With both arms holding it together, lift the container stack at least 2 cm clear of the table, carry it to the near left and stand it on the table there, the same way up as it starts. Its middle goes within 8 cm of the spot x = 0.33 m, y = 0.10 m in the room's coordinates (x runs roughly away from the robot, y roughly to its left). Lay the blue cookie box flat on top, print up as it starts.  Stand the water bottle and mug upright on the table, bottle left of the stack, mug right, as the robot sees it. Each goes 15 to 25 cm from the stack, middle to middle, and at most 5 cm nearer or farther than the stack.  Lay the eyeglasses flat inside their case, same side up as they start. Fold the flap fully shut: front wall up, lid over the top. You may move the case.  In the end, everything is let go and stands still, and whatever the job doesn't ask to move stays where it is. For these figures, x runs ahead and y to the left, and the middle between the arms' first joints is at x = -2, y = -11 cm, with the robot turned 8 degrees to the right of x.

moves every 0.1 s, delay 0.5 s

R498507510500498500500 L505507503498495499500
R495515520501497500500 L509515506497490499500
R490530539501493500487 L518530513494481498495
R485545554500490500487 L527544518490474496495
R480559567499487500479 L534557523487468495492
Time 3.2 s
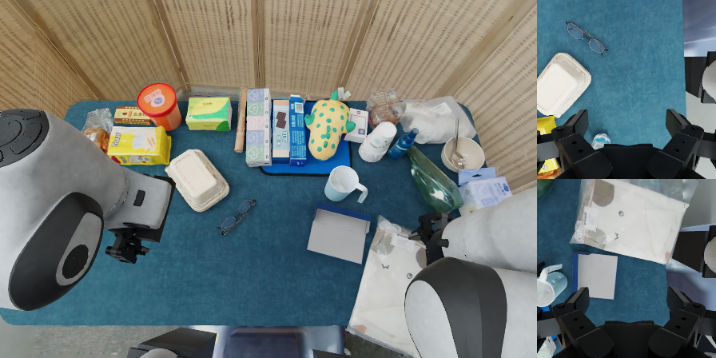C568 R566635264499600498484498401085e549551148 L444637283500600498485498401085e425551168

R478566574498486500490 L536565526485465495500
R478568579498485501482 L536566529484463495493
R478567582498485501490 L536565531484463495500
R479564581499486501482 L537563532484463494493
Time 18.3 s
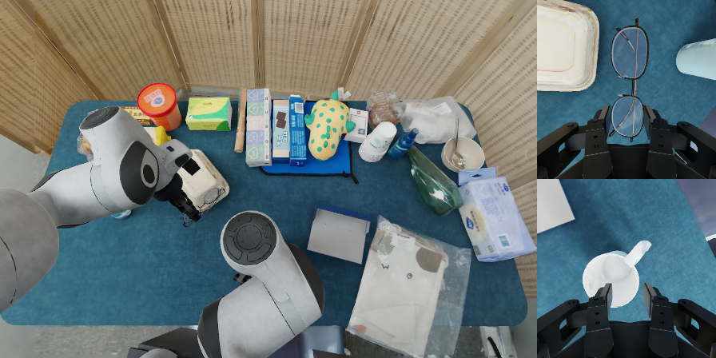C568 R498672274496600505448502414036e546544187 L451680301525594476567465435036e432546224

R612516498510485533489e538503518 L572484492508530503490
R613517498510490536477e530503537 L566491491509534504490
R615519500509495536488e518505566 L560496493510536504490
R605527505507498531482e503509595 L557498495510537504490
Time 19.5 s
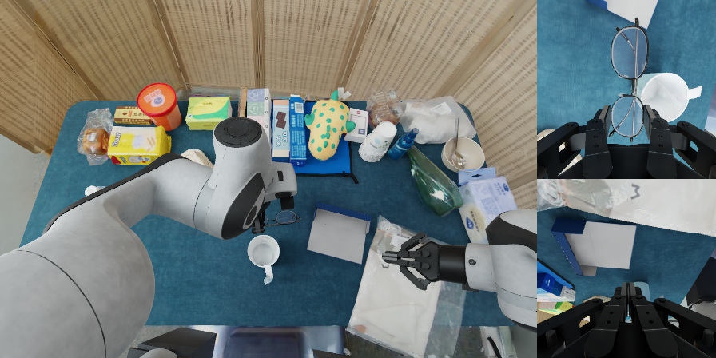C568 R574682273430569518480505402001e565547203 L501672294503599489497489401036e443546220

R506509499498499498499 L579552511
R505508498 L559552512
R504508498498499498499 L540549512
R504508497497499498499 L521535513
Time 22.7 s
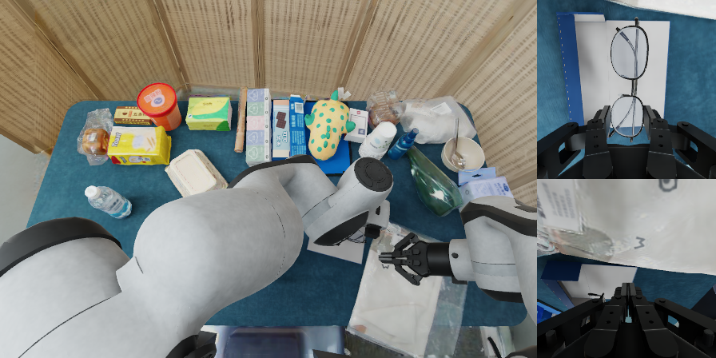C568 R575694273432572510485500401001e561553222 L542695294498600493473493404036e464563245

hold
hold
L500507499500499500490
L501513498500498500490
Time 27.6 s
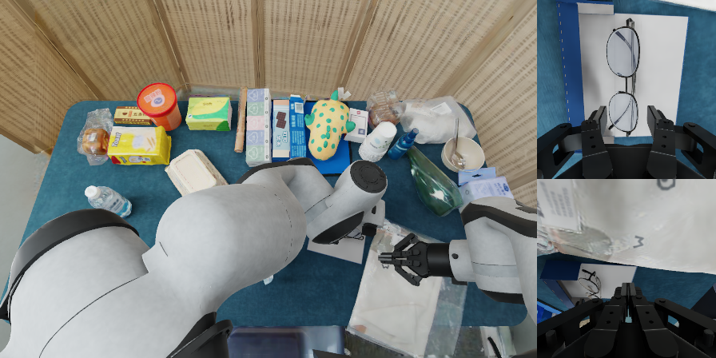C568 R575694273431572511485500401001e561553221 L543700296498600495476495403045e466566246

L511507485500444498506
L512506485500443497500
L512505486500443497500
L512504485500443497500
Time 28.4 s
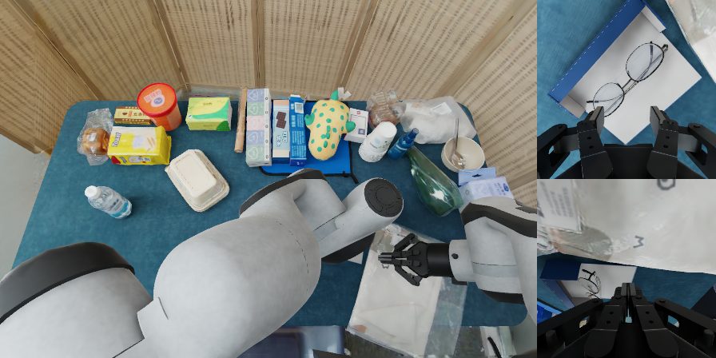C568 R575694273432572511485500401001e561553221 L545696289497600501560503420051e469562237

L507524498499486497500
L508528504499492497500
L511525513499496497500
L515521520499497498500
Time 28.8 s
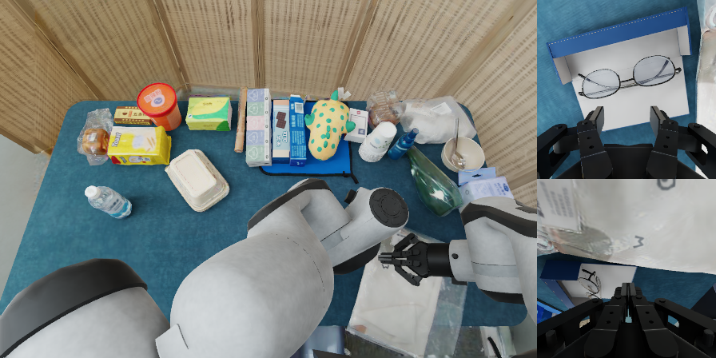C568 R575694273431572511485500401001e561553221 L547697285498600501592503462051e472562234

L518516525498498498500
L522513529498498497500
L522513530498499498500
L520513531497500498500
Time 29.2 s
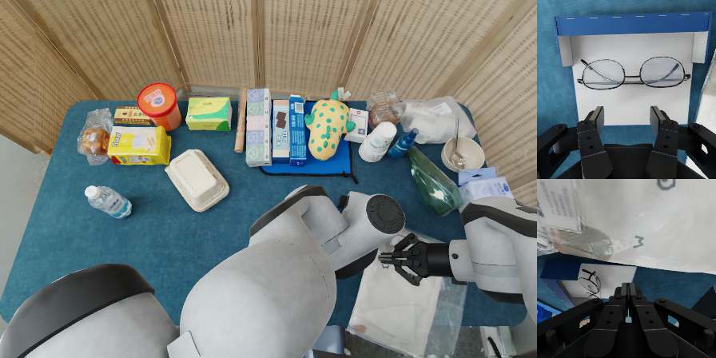C568 R575694273431572511485500401001e561553221 L546701285498600502596503472051e474563234

L518513525497501498500
L516513519497501498500
L513509512497501498500
L512505506496501499500
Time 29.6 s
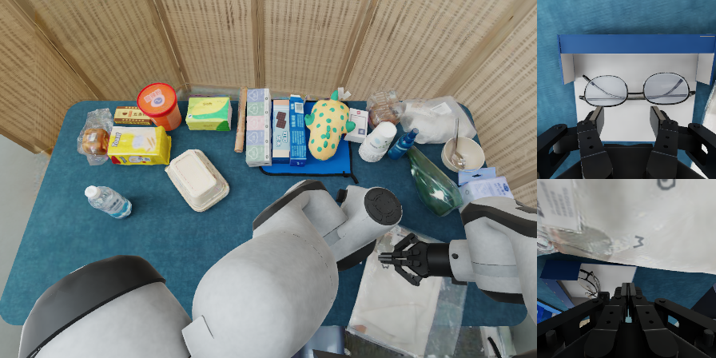C568 R575694273431572511485500401001e561553221 L548702292499600503597502474051e475565236

L511494505496505499500
L511484505496510499500
L512485509497525498500
L511488511497539498500
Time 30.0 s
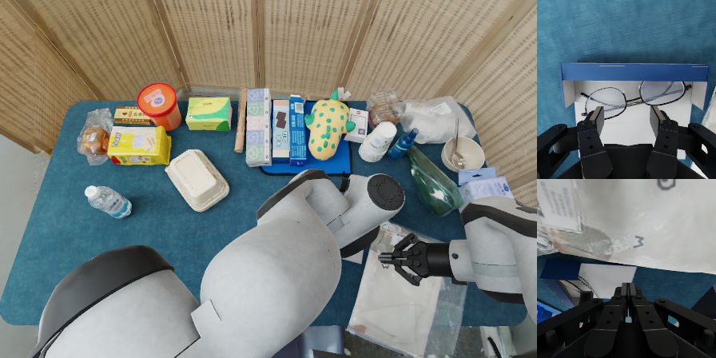C568 R575694273432572511485500401001e561553221 L550701297499600503597502474051e476567238

L510494512497550498500
L509500514497555499500
L509503515498557500495
L510504517498558500495
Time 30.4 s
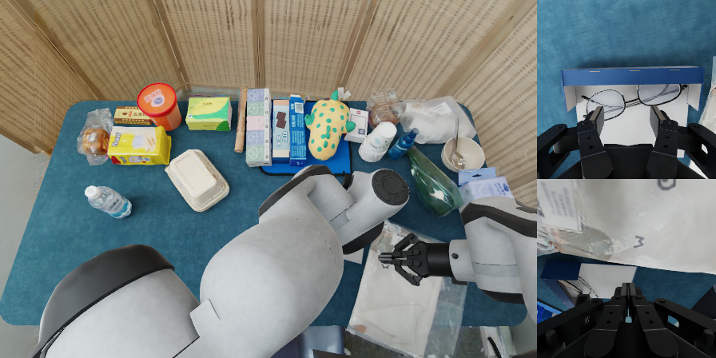C568 R575694273432572511485500401001e561553221 L551697298498600503592503461051e475567239

L513506517498559500492
L514509518498559500500
L515511519498557500494
L515512518498555499500
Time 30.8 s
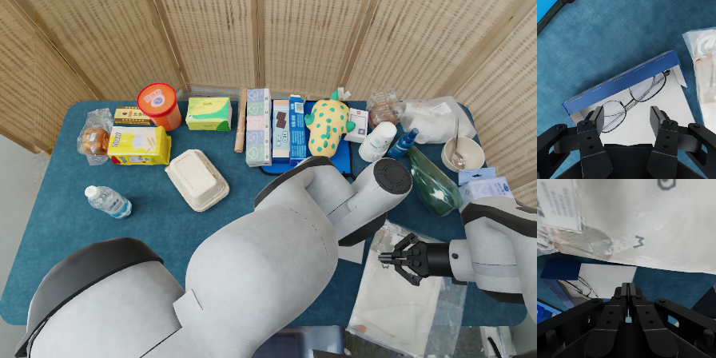C568 R575694273432572511485500401001e561553221 L551695300500600501565501424051e473566241

L514516516498542499500
L513519513498530499500
L512524509498518499500
L512528506498511499500
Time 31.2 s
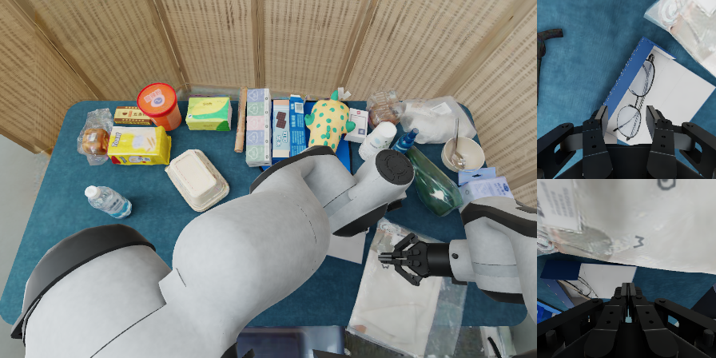C568 R575694273432572511485500401001e561553221 L552693304499600501512502401043e471567244

L512524505498506499500
L512519506499504498500
L513514507499503497500
L513510508499503497500
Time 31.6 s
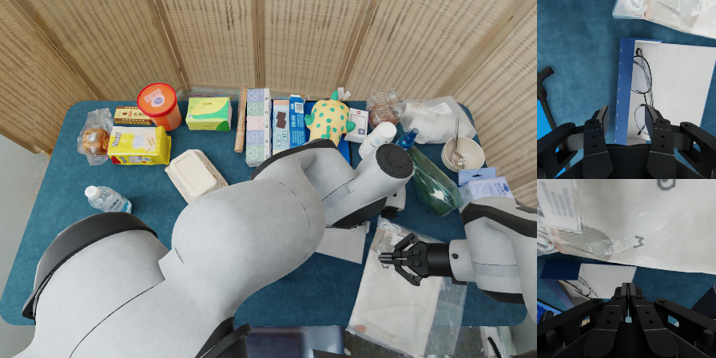C568 R575694273432572511485500401001e561553221 L552696306498600501476501403040e471570248

L513509507499503497500
L513510507499503497500
L511510506499502498500
L508509505
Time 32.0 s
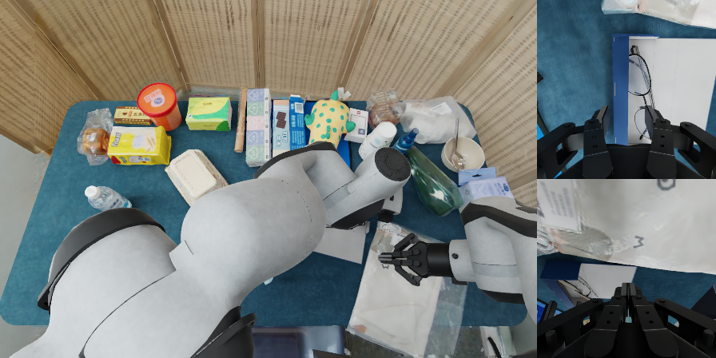C568 R575694273432572511485500401001e561553221 L552699306497600501474500403040e472572249

L504506503
L502502502
hold
L499496499
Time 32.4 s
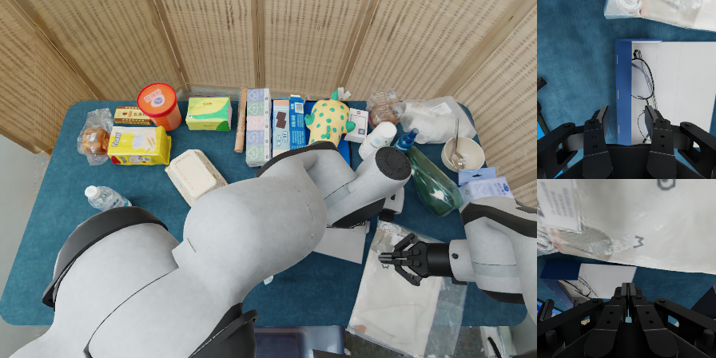C568 R575694273432572511485500401001e561553221 L554699307499600500473500404040e472573250

L498496498
L497497498
L497497498
L496497498
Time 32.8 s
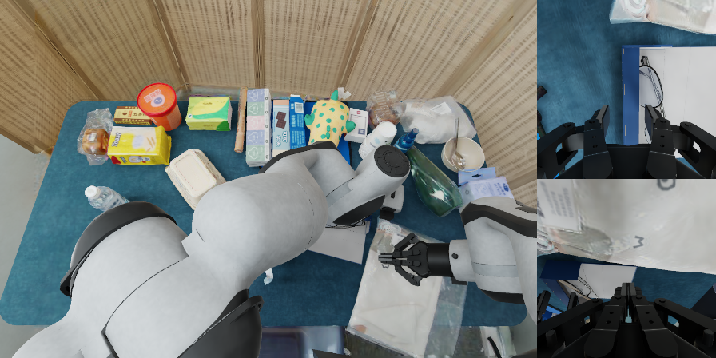C568 R575694273432572511485500401001e561553221 L556702308500600499472499404040e473576252

L496497498
L496497498
L496497498
L496498498
L496498498
L496499498
L497500498
L498500499
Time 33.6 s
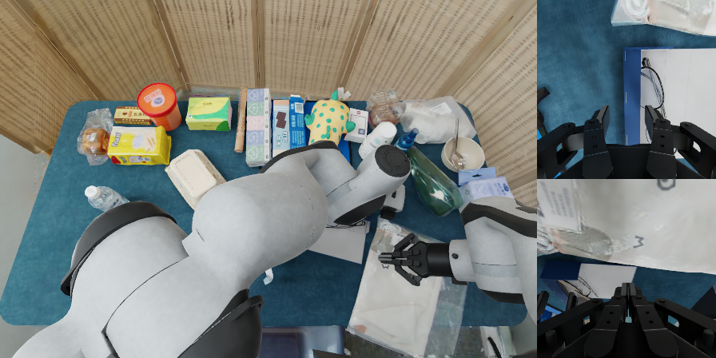C568 R575694273432572511485500401001e561553221 L556701308500600500472500404040e473576252

hold
hold
hold
hold
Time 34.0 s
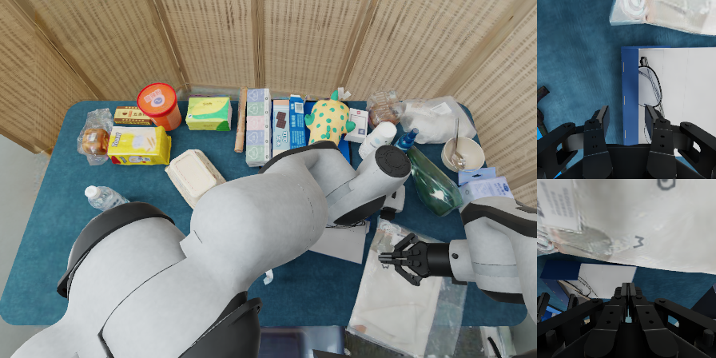C568 R575694273432572511485500401001e561553221 L556701307500600500472500404040e473575252

hold
L501491500
L501482500
L495480491
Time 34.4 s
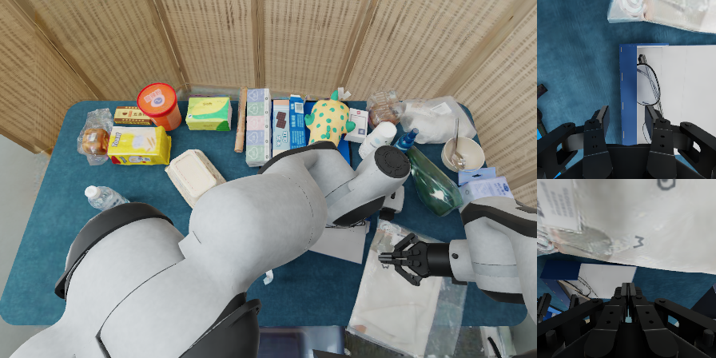C568 R575694273432572511485500401001e561553221 L555701307500600500472500404040e472574251

L490481482
L482489468
L475496458
L472501453
L471502452499498497500
L471502453499498497500
L472502454499498497500
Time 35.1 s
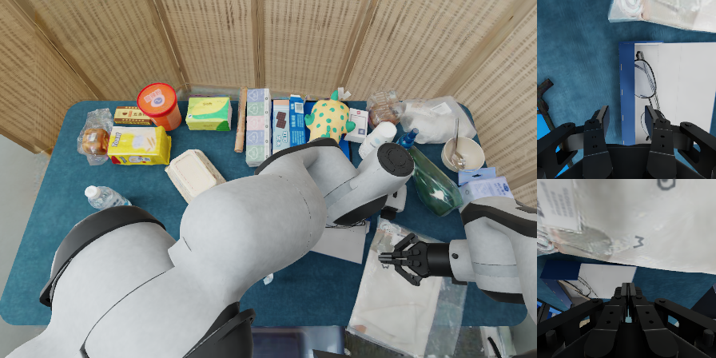C568 R575694273432572511485500401001e561553221 L553696306498600501471500404040e470570249

L480508465499498497500
L488515476499497497500
L497520489499497496500
L503523498500498497500
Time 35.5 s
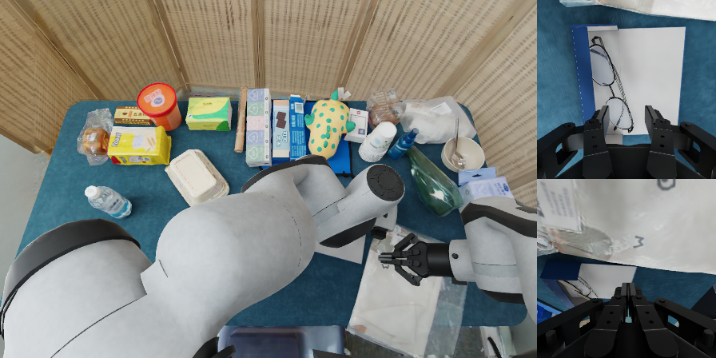C568 R575694273432572511485500401001e561553221 L544697293497600501471500404040e467564243

L508518508500498497500
L511515515500498497500
L514512520
L517510523
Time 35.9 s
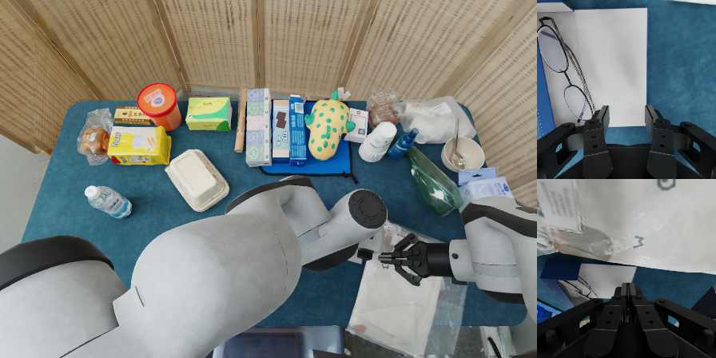C568 R575694273432572511485500401001e561553221 L537700284497600500471499404040e464560240

L519509525
L519510526
L517511525
L515511525
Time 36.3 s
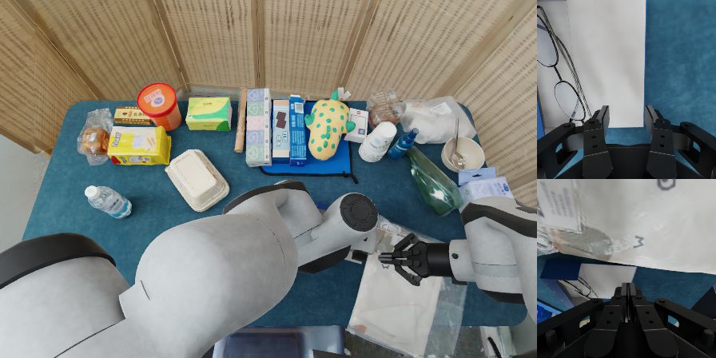C568 R575694273432572511485500401001e561553221 L536702286498600500473500404040e465561241

L513510519
L511508513
L510501509
L509494507
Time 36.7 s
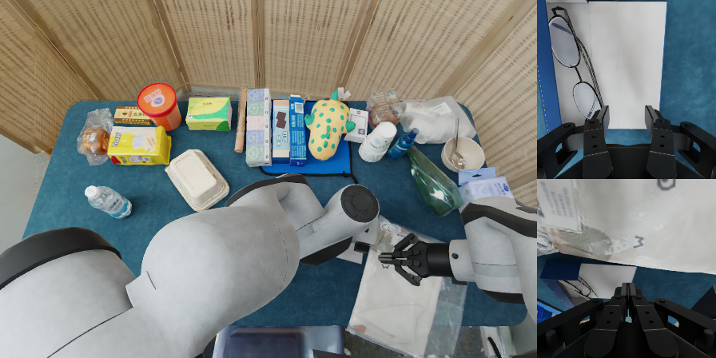C568 R575694273432572511485500401001e561553221 L539702291499600501474501403040e465562243

L510484507
L511475507
L518477513
L525483519
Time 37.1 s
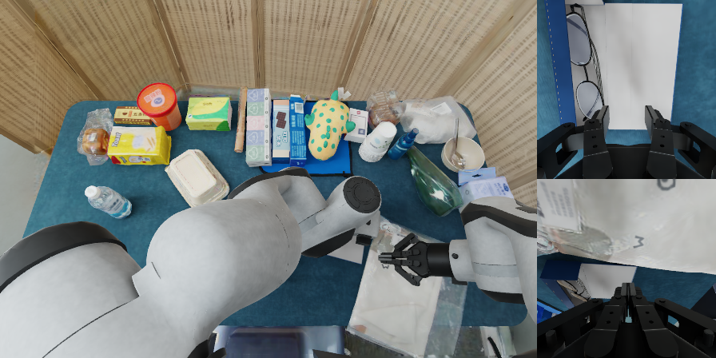C568 R575694273432572511485500401001e561553221 L540701294499600501474501403040e466563244

L531492524497501498500
L535500527497501498500
L539507528496501498500
L542513529496501498500
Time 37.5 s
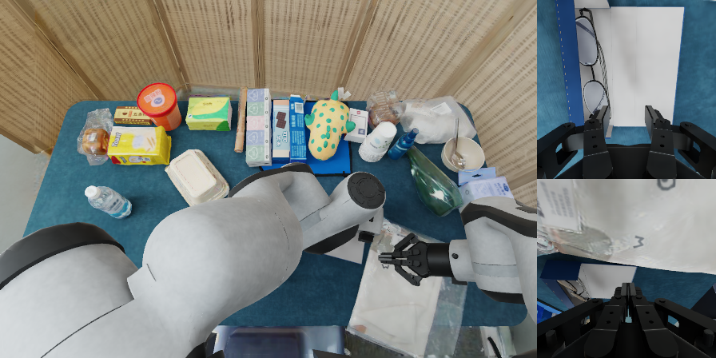C568 R575694273432572511485500401001e561553221 L541697296498600502474502404040e465563243

L536520521496501498500
L530526514497502498500
L522529507497502498500
L516530504497502498500
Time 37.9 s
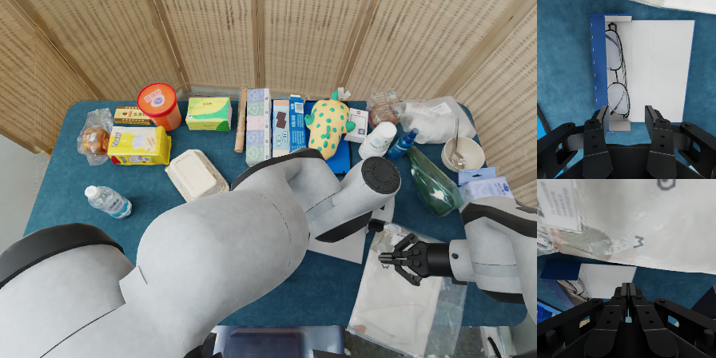C568 R575694273432572511485500401001e561553221 L547692303498600503474503404040e467565245

L514523505
L513516506
L514510507
L514507507
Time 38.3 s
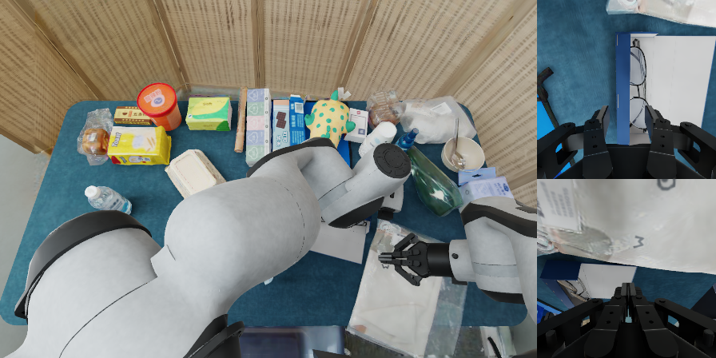C568 R575694273432572511485500401001e561553221 L552696306498600501474501403040e470570249

L514507506
L513508505
L512508504
L509508503
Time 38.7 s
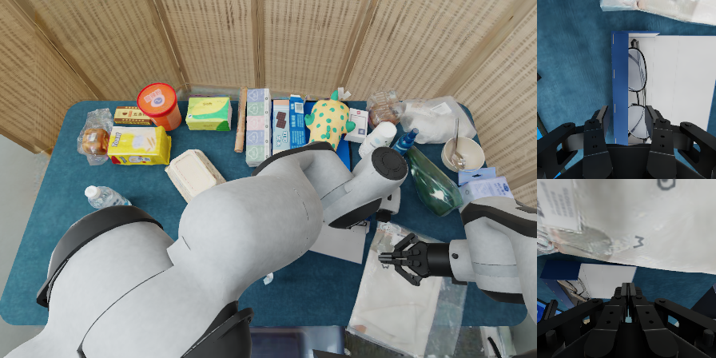C568 R575694273432572511485500401001e561553221 L551699306498600500474499404040e471572250

L506505501
L503502500
L501498499
L499496499
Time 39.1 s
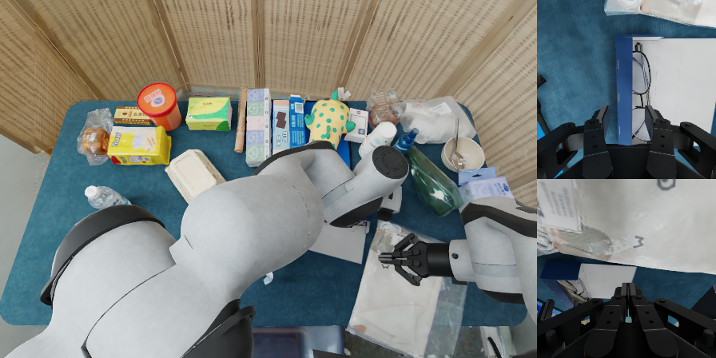C568 R575694273432572511485500401001e561553221 L554700307499600501472500404040e472573251

L499496499
L498497498
L497497498
L497497498
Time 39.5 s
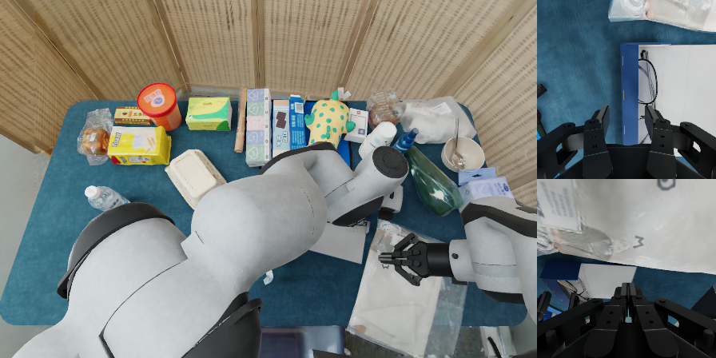C568 R575694273432572511485500401001e561553221 L555702308500600500472500404040e473575252

L497498498
L497498498
L497498498
L497498498
L497498498
L497498498
L497499498
L497499498
L498500499
hold
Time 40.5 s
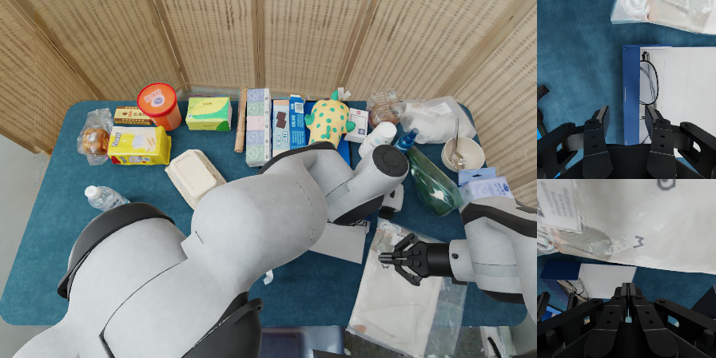C568 R575694273432572511485500401001e561553221 L556701308501600500472500404040e473575252

hold
hold
hold
L501500500500500500460
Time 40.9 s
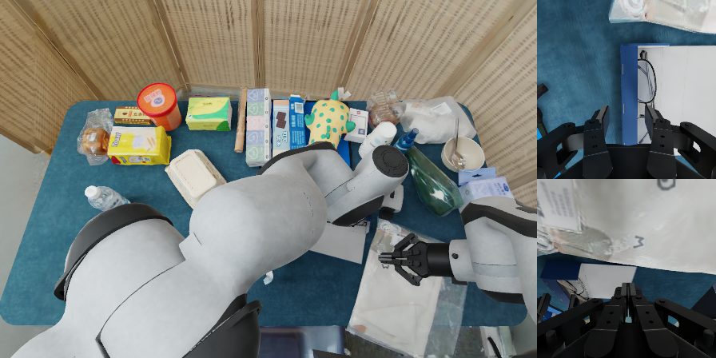C568 R575694273432572511485500401001e561553221 L555701307500600500472500404040e473574251

L501500500500500500460
L501500500500500500461
L501500500500500500476
L501500500500500500482
L501500500500500500482
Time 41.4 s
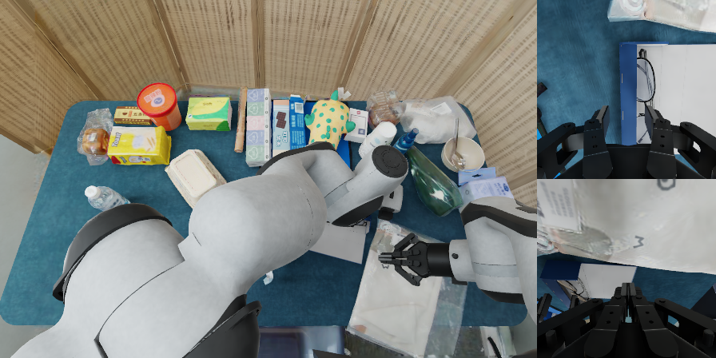C568 R575694273432572511485500401001e561553221 L555701307500600500472500404031e473574251

L501500500500500500482
hold
hold
hold
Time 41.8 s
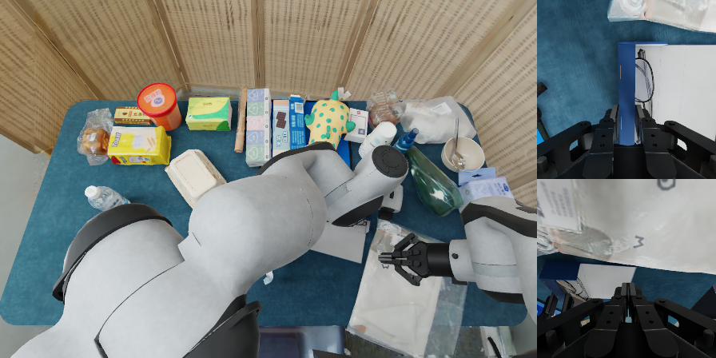C568 R575694273432572511485500401001e561553221 L555701307500600500472500404018e472574251

hold
L500490500
L500480500
L497468500500499500490
L494459500500498500490
L484458500500495500490
L475462501500493500490
L467470501500491500490
L462477501500490500490
R491505501 L470486500500491500490
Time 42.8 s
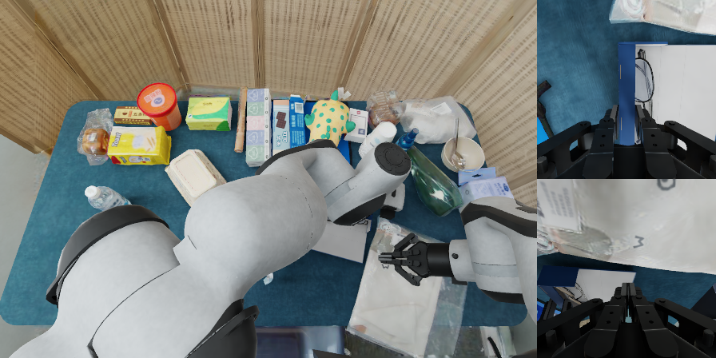C568 R575694273432572511485500401001e561553221 L555694308500600500474500403018e470571249

R482509502 L480492498500494500490
R470515504 L490497497500496500490
R462520505 L496499497500497500490
R461523504 L498500498501497500490
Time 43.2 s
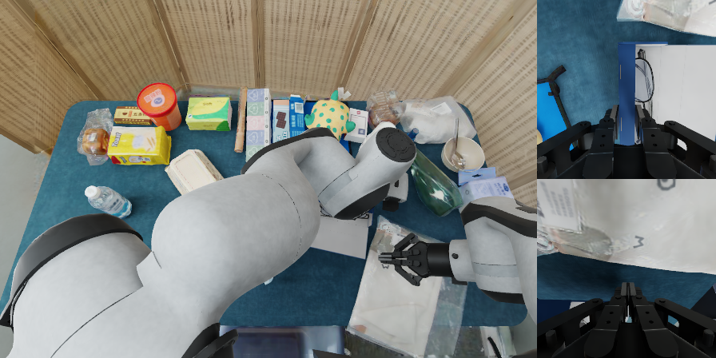C568 R574694273432572511485500401001e561553221 L548685309500600500480500402018e466565245

R463524502
R468523501
R473523500499501497499
R483520499500502497499
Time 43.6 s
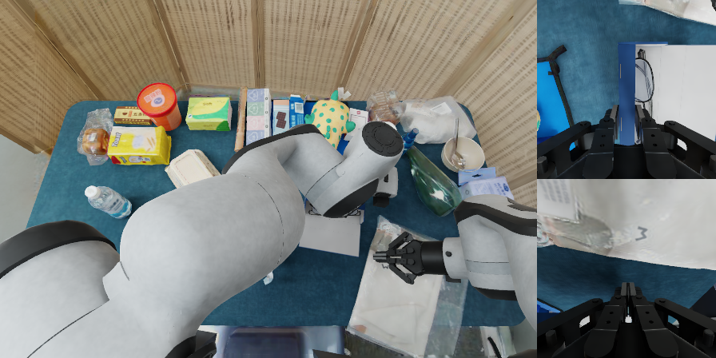C568 R567695275430571510486500401001e559553222 L544683309500600499482499402018e464563244

R492517498500502497499
R499515497500502497499 L499507502
R501513497 L500516502
R501512497 L500523502
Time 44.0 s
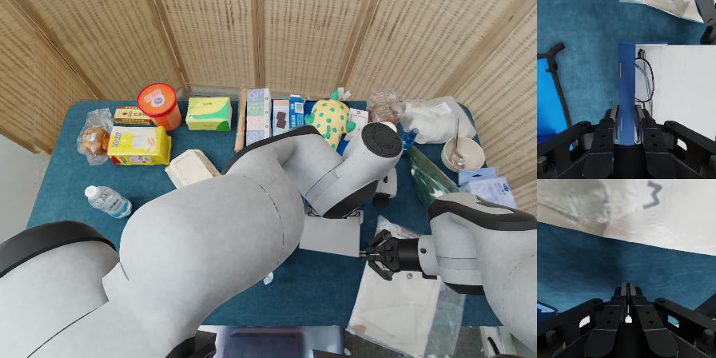C568 R556698277429570510486499401001e557553223 L544683308500600499485499401018e464562244

R501512497 L500529503
R500511497 L501534505
R500508498 L501537507
R501498501 L502538508
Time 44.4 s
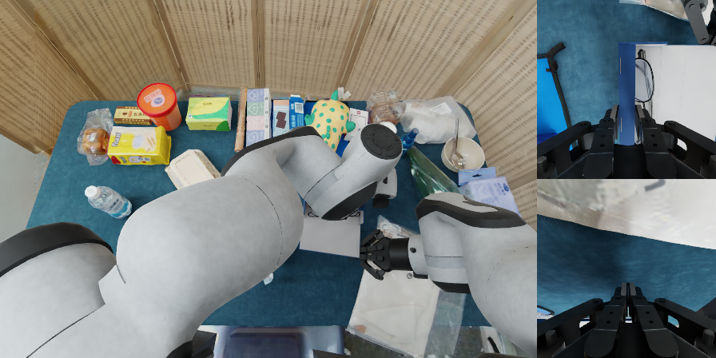C568 R555699277430571510486499401001e556554224 L544684308500600500485500401018e464562244

R502489504 L503537509
R503480506 L503533509
R502474508 L504530509
R502469509 L504523509
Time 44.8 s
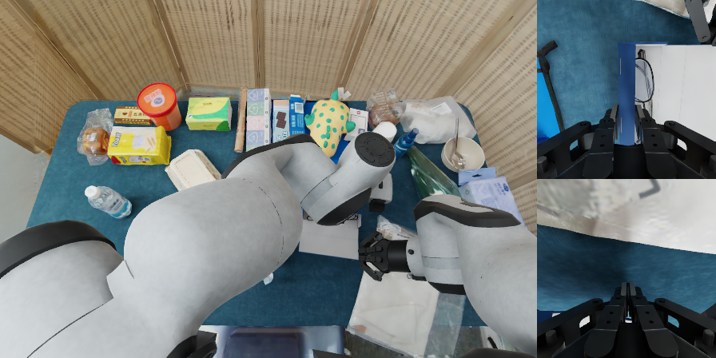C568 R555702276432572510484499401001e555555225 L543690306501600499485499401018e465564245

R501464510 L504517509
R500467508 L505512509
R500473506 L505510509
R494479503 L505508508
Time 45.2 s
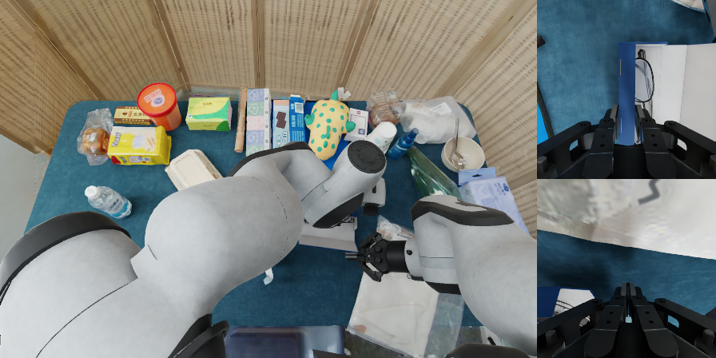C568 R556702276432573510484499401001e554554225 L543697306501600499485499401018e466566247

R489483500 L505507507
R484485498 L504505504
R481486498 L502502503
R478487499 L500500501
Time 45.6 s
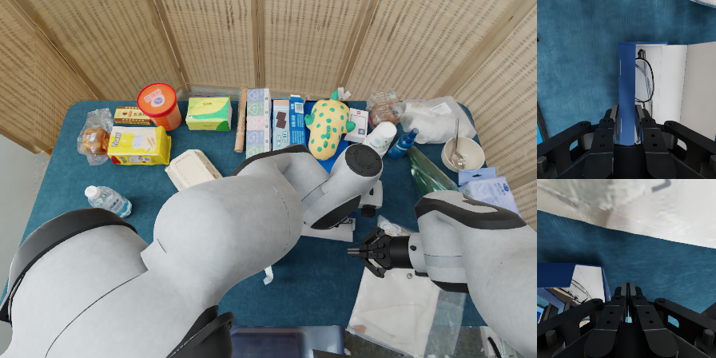C568 R556697279432573511485501401001e555553222 L543699307501600500485500401018e467568249

R476489501
R474491504 L498500498
R474493506 L498500498
R481492505 L498500498
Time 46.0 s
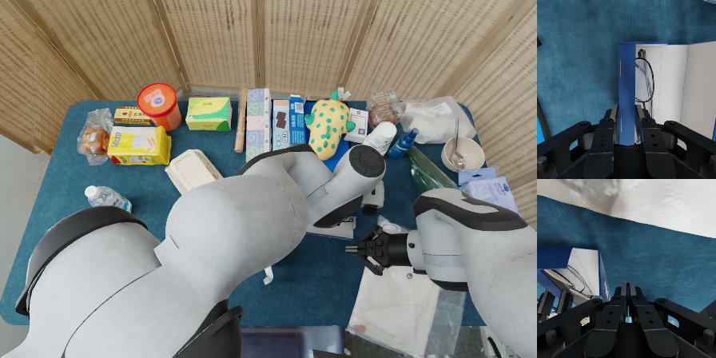C568 R553697279432573510486500401001e554552221 L545701309500600501484501401018e469570250

R489491503 L498500498
R495490502 L498500498
R498490502499503501499 L498500498
R498490502499503501499 L498500498
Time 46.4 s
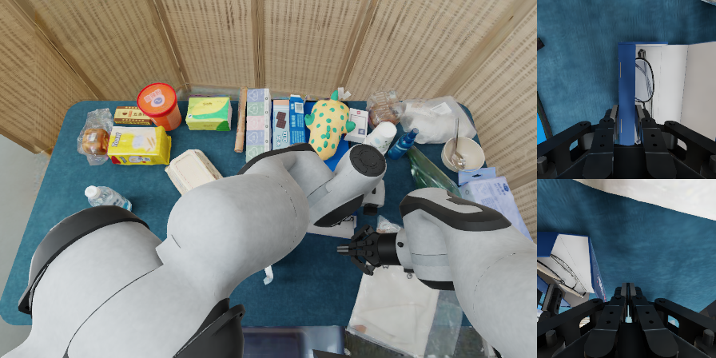C568 R547697280432573510486500401001e553552220 L545701309500600501484501401018e469570250

R498490502499503501499 L498500498
R498490502 L498500498
R498490501 L498500498
R498492500 L498500498
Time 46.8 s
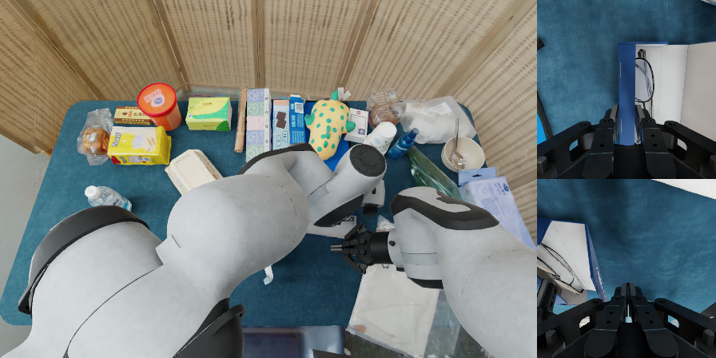C568 R545698280432573509486500401001e552552220 L545701309500600501484501401018e469570250

R500494498 L498500498
R501497497 L498500498
R502500497 L498500498
R502502497 L498500498
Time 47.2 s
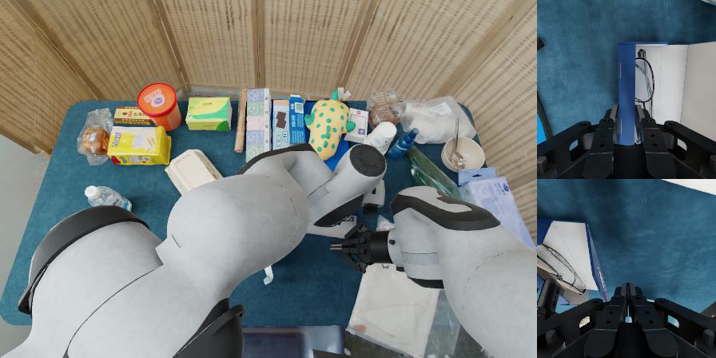C568 R544696281432573511484499401001e552551219 L545701309500600501484501401018e469570250

R502502498 L498500498
R501502499 L498500498
L498500498
L498500498
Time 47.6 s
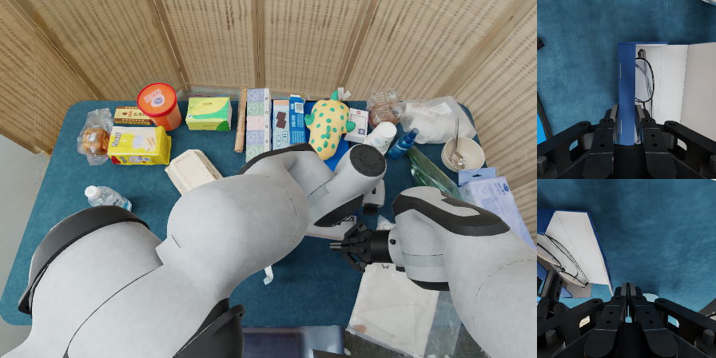C568 R544694281432572512483500401001e553550217 L545701309500600501484501401018e469570250

L498500499
L498500499
L498500499
L498500499
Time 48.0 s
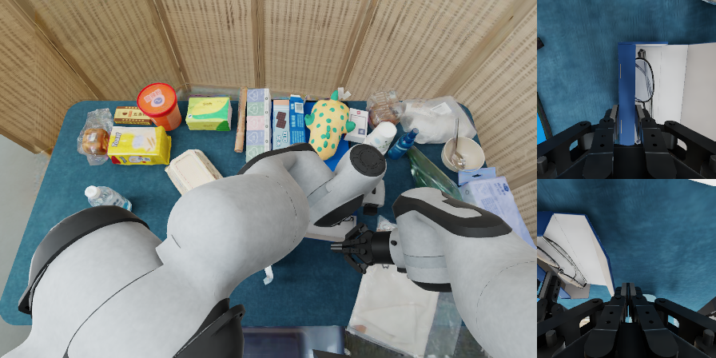C568 R544695280432572511484500401001e553550217 L545701309500600501484501401018e469570250

hold
hold
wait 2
L499500499500500500514
L499500499500500500512
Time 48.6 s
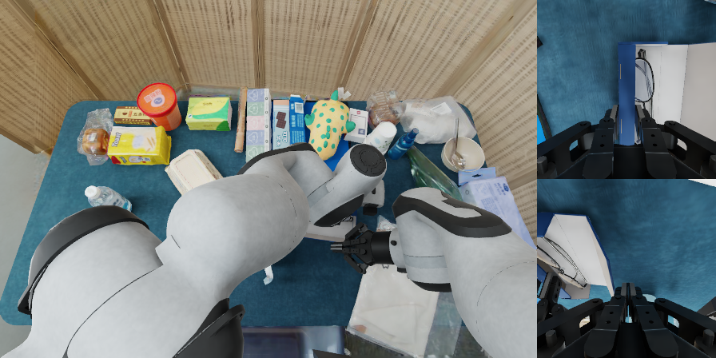C568 R544695280432572511484500401001e553550217 L544701309500600500484500401018e469570250

L499500499500500499512
L502499501500500499505
L504497504
L504497504
L504497504
L504497503
